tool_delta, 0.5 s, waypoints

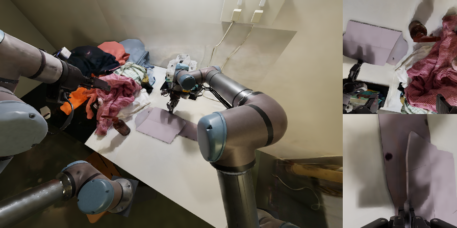R -71 701 474, -31 87 -39, -50 -50 -71, 9. L -334 333 363, 10 87 47, -98 0 20, 88. Camera 757, -8 84 54, 100 10 0

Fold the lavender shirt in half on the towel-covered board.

R500491510499501501522
